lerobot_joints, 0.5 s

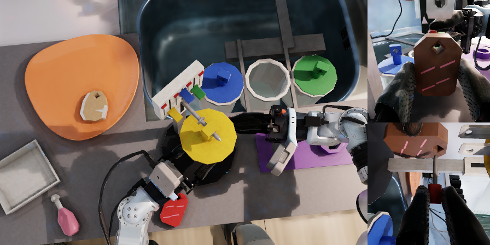R joints -43 -53 33 38 -55 -70 -27, 318 -95 110, 36 93 -9, 4 8 100, 14. L joints -14 15 -19 2 -19 -2 -41, 289 -31 85, 44 -90 7, -90 -44 0, 42. Camera 163 45 803, 25 -7 -97, -28 -96 0
{"right_j1.pos": -43.3, "right_j2.pos": -53.1, "right_j3.pos": 32.9, "right_j4.pos": 38.2, "right_j5.pos": -55.3, "right_j6.pos": -69.5, "right_j7.pos": -27.2, "right_grip.pos": 17, "left_j1.pos": -14.5, "left_j2.pos": 14.9, "left_j3.pos": -18.6, "left_j4.pos": 1.6, "left_j5.pos": -19.3, "left_j6.pos": -2.5, "left_j7.pos": -41.0, "left_grip.pos": 54}

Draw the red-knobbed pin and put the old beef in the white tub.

{"right_j1.pos": -43.4, "right_j2.pos": -53.1, "right_j3.pos": 33.0, "right_j4.pos": 38.4, "right_j5.pos": -55.6, "right_j6.pos": -69.6, "right_j7.pos": -27.4, "right_grip.pos": 4, "left_j1.pos": -8.5, "left_j2.pos": 20.4, "left_j3.pos": -15.1, "left_j4.pos": -2.6, "left_j5.pos": -22.7, "left_j6.pos": -3.8, "left_j7.pos": -44.5, "left_grip.pos": 39}
